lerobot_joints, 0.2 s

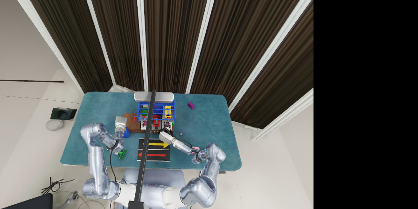R joints 54 -93 -2 -68 -98 65 -75, 462 -80 123, 74 -5 -67, 9 100 2, 56, tips -25 89 117, -39 134 135, -34 77 77, -48 82 64, -65 80 58. L joints -89 -68 11 -112 -13 70 41, 456 246 137, 0 0 -100, 100 2 0, 21, tips -6 101 113, 12 116 145, 13 82 72, 32 78 72, 49 80 66. Camera -93 -35 1273, 56 3 -82, 5 -100 0
{"right_j1.pos": 54.4, "right_j2.pos": -92.7, "right_j3.pos": -2.0, "right_j4.pos": -67.8, "right_j5.pos": -98.0, "right_j6.pos": 64.5, "right_j7.pos": -74.5, "right_grip.pos": 53, "right_thumb_x.pos": -25.0, "right_thumb_y.pos": 89.0, "right_thumb_z.pos": 117.5, "right_index_x.pos": -39.3, "right_index_y.pos": 134.2, "right_index_z.pos": 134.7, "right_middle_x.pos": -34.3, "right_middle_y.pos": 77.5, "right_middle_z.pos": 77.0, "right_ring_x.pos": -47.6, "right_ring_y.pos": 81.6, "right_ring_z.pos": 64.5, "right_little_x.pos": -65.2, "right_little_y.pos": 80.3, "right_little_z.pos": 58.1, "left_j1.pos": -89.3, "left_j2.pos": -68.5, "left_j3.pos": 10.7, "left_j4.pos": -111.8, "left_j5.pos": -12.7, "left_j6.pos": 69.7, "left_j7.pos": 40.9, "left_grip.pos": 20, "left_thumb_x.pos": -5.7, "left_thumb_y.pos": 100.5, "left_thumb_z.pos": 113.0, "left_index_x.pos": 12.1, "left_index_y.pos": 116.2, "left_index_z.pos": 145.2, "left_middle_x.pos": 13.1, "left_middle_y.pos": 81.7, "left_middle_z.pos": 71.5, "left_ring_x.pos": 32.4, "left_ring_y.pos": 78.5, "left_ring_z.pos": 72.2, "left_little_x.pos": 49.3, "left_little_y.pos": 80.1, "left_little_z.pos": 65.6}

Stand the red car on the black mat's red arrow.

{"right_j1.pos": 59.5, "right_j2.pos": -94.6, "right_j3.pos": -1.4, "right_j4.pos": -64.6, "right_j5.pos": -97.8, "right_j6.pos": 61.5, "right_j7.pos": -70.1, "right_grip.pos": 59, "right_thumb_x.pos": -24.7, "right_thumb_y.pos": 89.7, "right_thumb_z.pos": 116.8, "right_index_x.pos": -39.3, "right_index_y.pos": 134.1, "right_index_z.pos": 134.7, "right_middle_x.pos": -34.3, "right_middle_y.pos": 77.5, "right_middle_z.pos": 77.0, "right_ring_x.pos": -47.6, "right_ring_y.pos": 81.6, "right_ring_z.pos": 64.5, "right_little_x.pos": -65.2, "right_little_y.pos": 80.3, "right_little_z.pos": 58.1, "left_j1.pos": -89.3, "left_j2.pos": -68.5, "left_j3.pos": 10.7, "left_j4.pos": -111.8, "left_j5.pos": -12.7, "left_j6.pos": 69.6, "left_j7.pos": 41.0, "left_grip.pos": 27, "left_thumb_x.pos": -5.8, "left_thumb_y.pos": 100.9, "left_thumb_z.pos": 112.3, "left_index_x.pos": 12.1, "left_index_y.pos": 115.4, "left_index_z.pos": 145.0, "left_middle_x.pos": 13.1, "left_middle_y.pos": 81.7, "left_middle_z.pos": 71.5, "left_ring_x.pos": 32.4, "left_ring_y.pos": 78.5, "left_ring_z.pos": 72.2, "left_little_x.pos": 49.3, "left_little_y.pos": 80.1, "left_little_z.pos": 65.6}
